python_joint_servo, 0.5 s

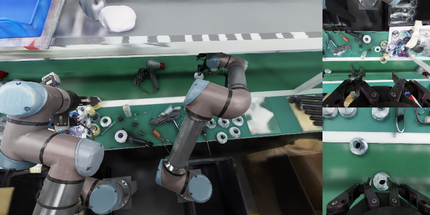R joints 63 -45 66 -110 -90 -26, 743 -436 62, -1 0 -100, 0 100 0, 54. L joints 72 -125 112 -101 -81 -15, 375 271 408, 44 3 -90, 0 100 3, 87. Camera 73 -3 968, 41 -8 -91, -9 -99 5
right.servo_j([1.100, -0.780, 1.152, -1.927, -1.570, -0.459])
right.gripper.move(0.054)
left.servo_j([1.250, -2.186, 1.963, -1.770, -1.407, -0.267])
left.gripper.move(0.087)

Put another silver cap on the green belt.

right.servo_j([0.941, -0.942, 1.379, -1.942, -1.637, -0.616])
left.gripper.move(0.088)
